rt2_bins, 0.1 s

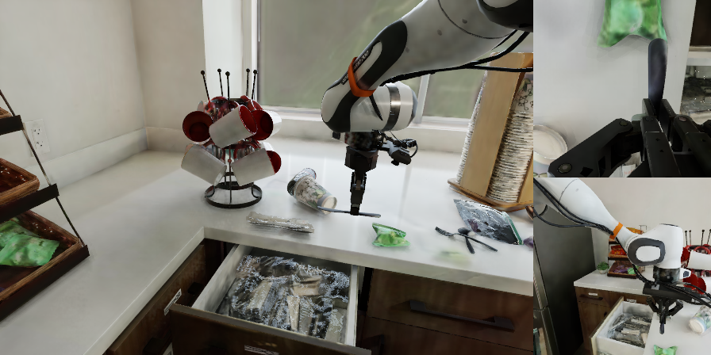R 499 -296 88, -1 2 -100, -55 83 2, 11. Camera 83 363 467, 70 -61 -37, -65 -76 1

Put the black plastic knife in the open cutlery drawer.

0 130 150 126 128 128 122 254
